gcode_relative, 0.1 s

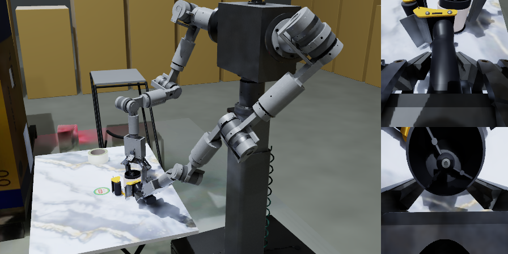R 457 -307 31, 0 -1 -100, 64 -77 0, 74. L 476 -146 22, 16 -75 -64, -98 -22 0, 44. Base. Camera 914 1363 908, -38 -86 -34, -92 40 0

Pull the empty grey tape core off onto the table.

T1 G91 G1 X0.9 Y0.9 Z-0.4
T2 G91 G1 X0.0 Y0.0 Z0.0 A0.0 B0.0 C0.0 S0.0
